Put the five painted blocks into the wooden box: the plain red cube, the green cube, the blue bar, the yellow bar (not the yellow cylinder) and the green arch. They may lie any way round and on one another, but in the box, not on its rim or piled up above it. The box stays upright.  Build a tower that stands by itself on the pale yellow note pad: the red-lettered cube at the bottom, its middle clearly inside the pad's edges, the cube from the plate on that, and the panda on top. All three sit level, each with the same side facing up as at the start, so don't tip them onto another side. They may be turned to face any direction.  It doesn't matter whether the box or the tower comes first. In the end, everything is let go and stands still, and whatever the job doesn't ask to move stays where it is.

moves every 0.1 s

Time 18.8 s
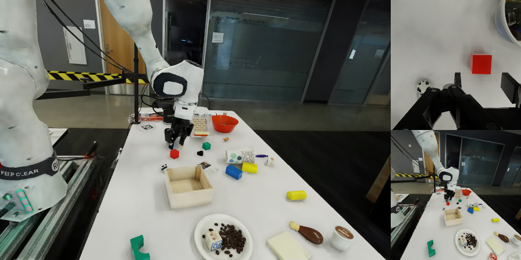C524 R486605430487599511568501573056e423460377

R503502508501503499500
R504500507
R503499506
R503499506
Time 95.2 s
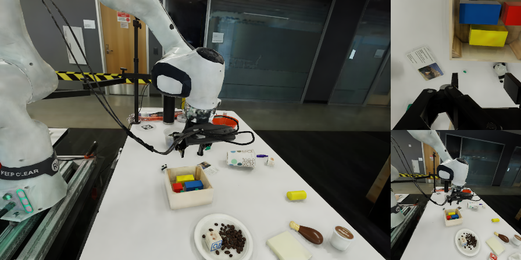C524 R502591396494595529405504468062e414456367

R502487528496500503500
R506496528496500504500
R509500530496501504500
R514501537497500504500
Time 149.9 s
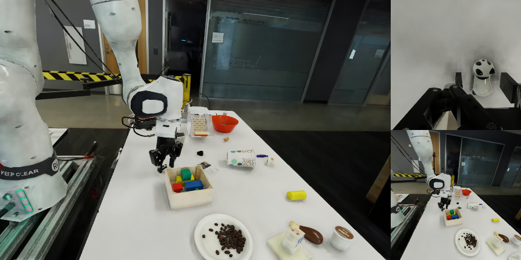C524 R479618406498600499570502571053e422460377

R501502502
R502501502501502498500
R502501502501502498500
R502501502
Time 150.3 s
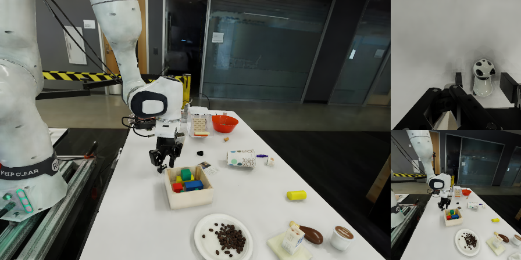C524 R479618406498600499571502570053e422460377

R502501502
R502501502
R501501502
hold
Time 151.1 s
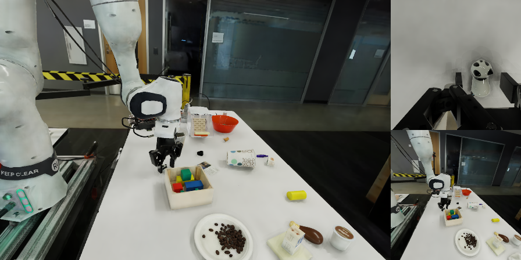C524 R479618407500600500572500570053e423460377

hold
hold
R500500500500500500460
R500500500500500500460
R500500500500500500460
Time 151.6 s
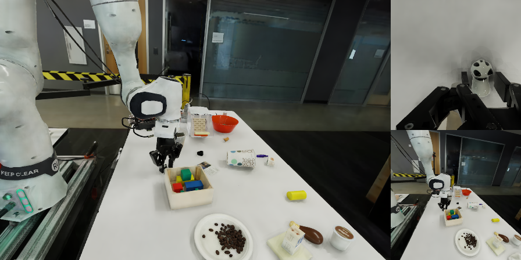C524 R479618407500600500572500570035e423460377

R500500500500499500460
R500500500500500500470
R500500500500500500477
R498478499500500500477
R496455498500500500477
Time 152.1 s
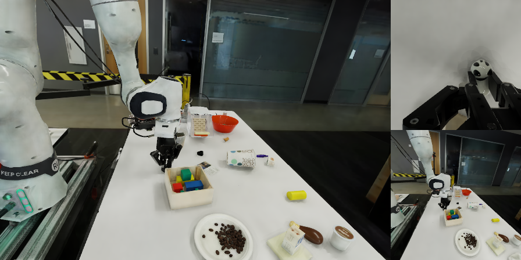C524 R480617407500600500572500570023e421459376

R500434494
R503418489500501500490
R511427482501502501490
R519442474
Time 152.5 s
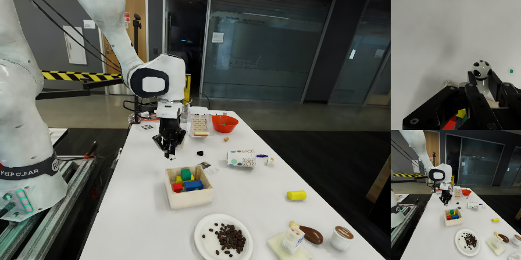C524 R482601406502600499573499568023e407454370

R525458469
R519476476
R522487477501500503490
R525493477500500503490
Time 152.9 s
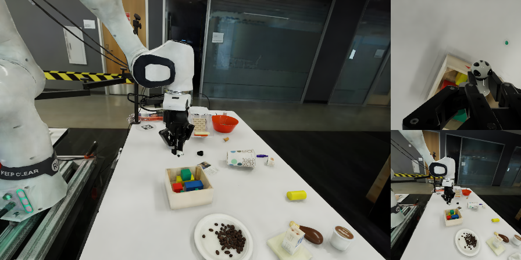C524 R490592397503600500574498567023e402453366

R531496473500500504490
R527497478500500504490
R530499476500499504490
R533500475500499504490
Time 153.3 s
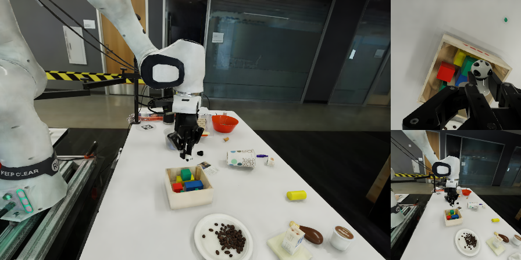C524 R497591390504600500576498565023e405454366

R536500472500499504490
R530500478500499504490
R531500477501499504490
R532500477501499504490
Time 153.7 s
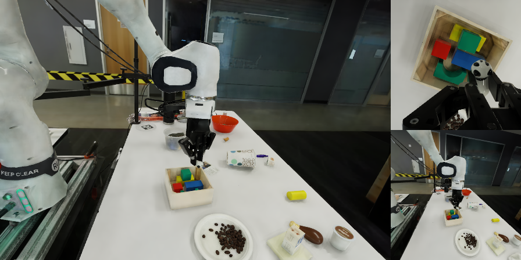C524 R508591381504600499577498564023e413455366

R536499474501500504490
R530499479501500504490
R531500479502500504490
R533500478502499504490
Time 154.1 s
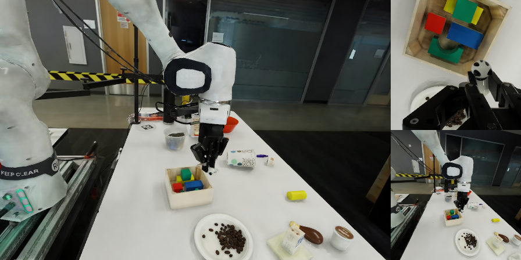C524 R517591373504600498578498563023e419457366

R536500475502500504490
R530500480502499504490
R531500480502499504490
R533500479503499504490
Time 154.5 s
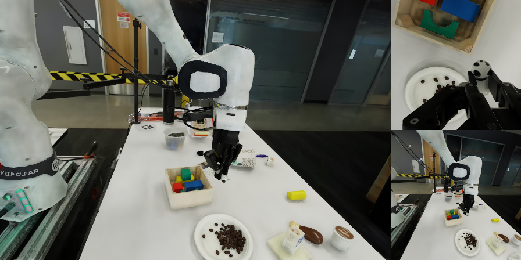C524 R525591366503600497578499562023e425460366

R537499476503500504490
R531499481503500504490
R532500480503499504490
R534501480503499503490
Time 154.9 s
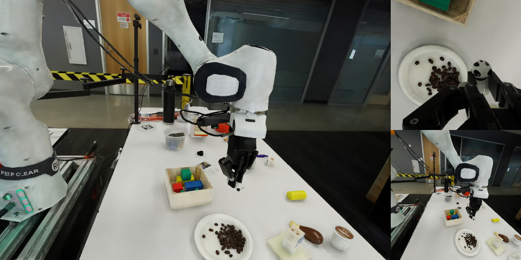C524 R535591358503600497580499560023e432463365

R538500477503499503490
R531500482503499503490
R532500481503499503490
R534500480503499503490
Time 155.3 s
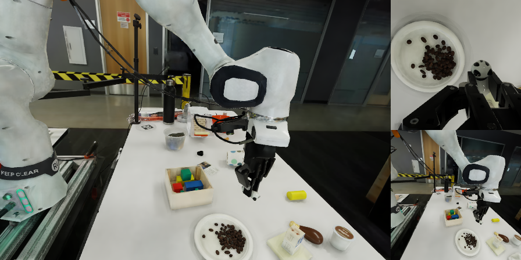C524 R544591350503600497580500559023e439468364

R538500477504500503490
R531500482504499503490
R533501480504499503490
R535502480504499503490
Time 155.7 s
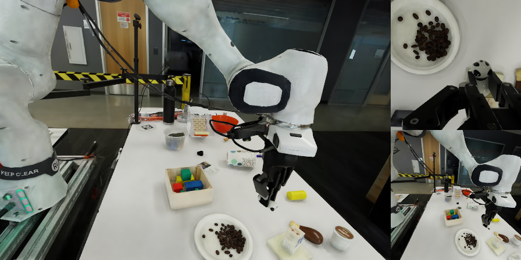C524 R552591343503600496581500558023e445472363

R537502479504499503490
R532502483504499503490
R528506486504499503490
R523510490504499503490
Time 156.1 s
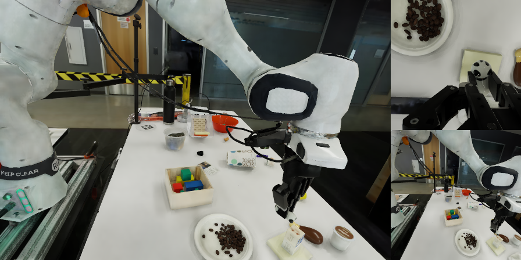C524 R561592336502600496582501557023e452479360

R520511493504499503490
R517510495505498502490
R514508497505498502490
R512505498505498502490
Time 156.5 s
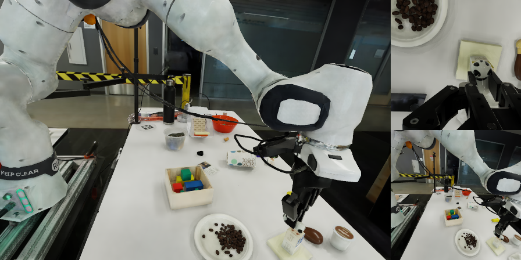C524 R565596332502600496583501556023e456484359

R510504499505498502490
R509503500505498502490
R508503500505498502490
R508503501505498502490
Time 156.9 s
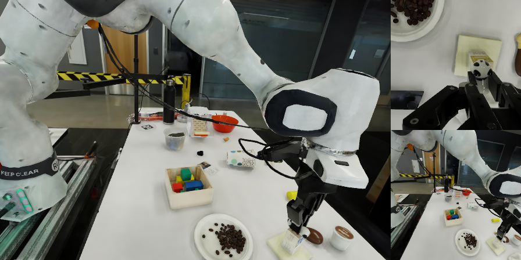C524 R568597331502600496583501556023e458487359

R506502502505498502490
R504500504505498502490
R502499505505498502490
R501498506505498502490
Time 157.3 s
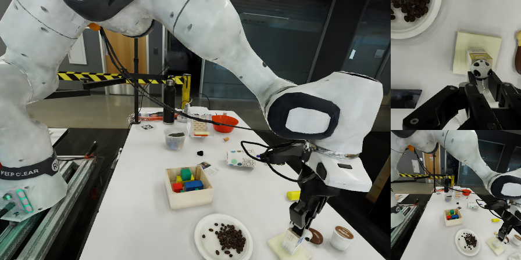C524 R569598330502600495583501556023e459488358

R500498506505498502490
R500498506505498502490
R501498504504498502490
R501499503503499501490
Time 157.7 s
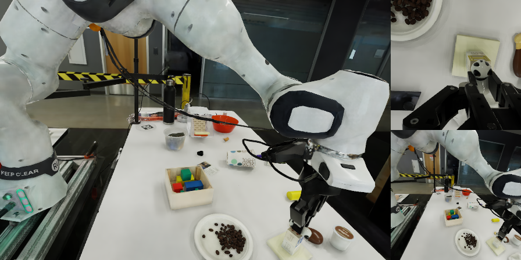C524 R569597331500600498582501557023e459489358

R501500502
R500501502
hold
hold
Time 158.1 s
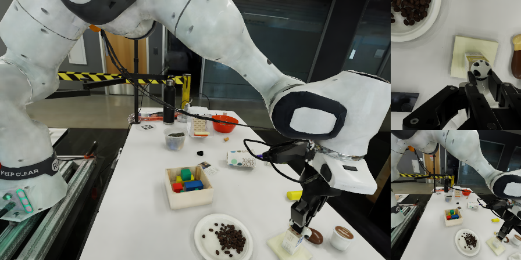C524 R569598331500600500582500557023e460489357

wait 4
R500503499
R501506499
R502509499
R503512499
R504512499
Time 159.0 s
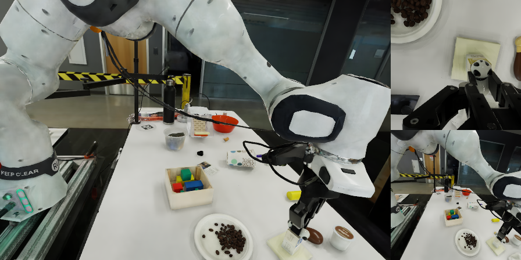C524 R568599332499600500582501557023e460490357

R505509499
R504505499
R502503500
R501503500
R501503500
R501503500
R501503500
R501503500
R501503500
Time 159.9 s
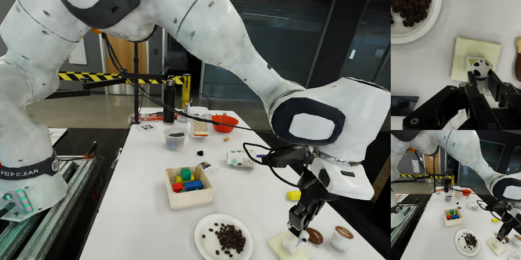C524 R569600331499600500582501557023e461491357

R501503500
R500503500
R499503500
R499503500
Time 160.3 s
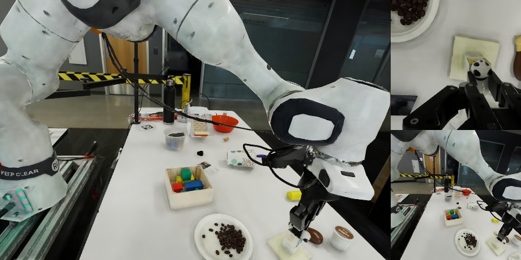C524 R569600331500600500582500557023e461491357

R498502500
R498502500
R498502501
R498502501500500501532
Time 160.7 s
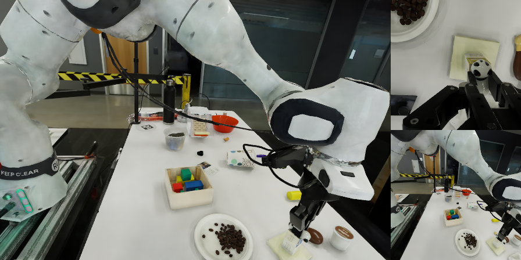C524 R569600331501600500582500557023e461491357

R498502501500500501532
R498502501500500501532
R500499500500500500523
R498473500500500500513
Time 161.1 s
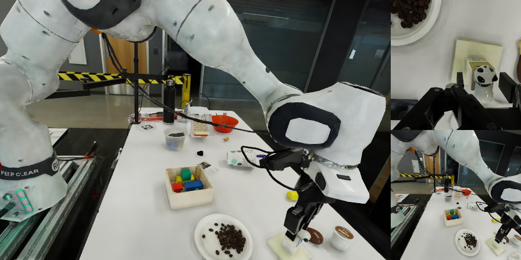C524 R568602332500600500582500557053e460490357

R495449500
R492436501
R486431501
R484449500
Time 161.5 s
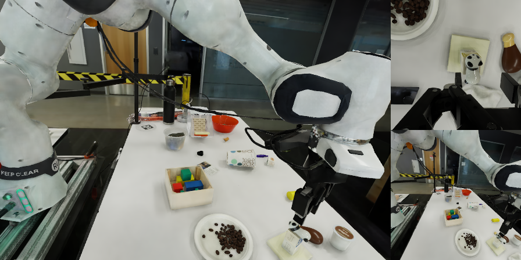C524 R569588333503600501582497557054e457485357

R484470499499500503500
R485487497498500504500
R487496497498500504500
R488497497498499504500
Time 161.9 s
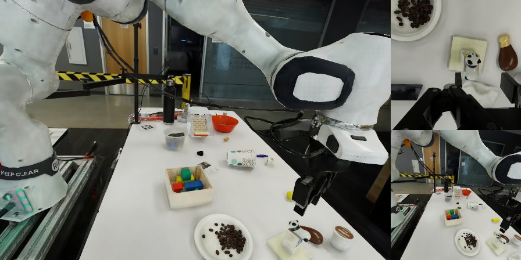C524 R568583333503600502582496557054e454482357

R490495497498499503500
R492494497498500503500
R494494498
R497495500
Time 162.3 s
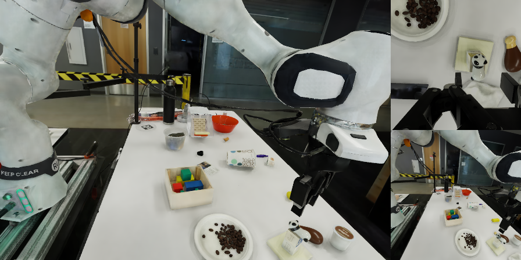C524 R566583332500600500582500557054e454482358

R499497501
hold
hold
hold
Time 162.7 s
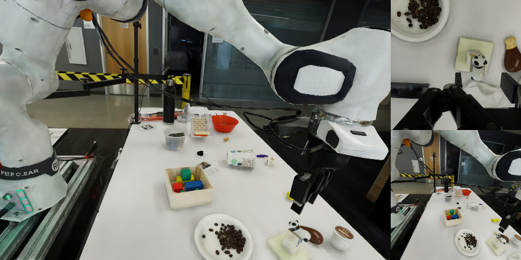C524 R566582332500600500582500558054e454481358

hold
hold
hold
hold
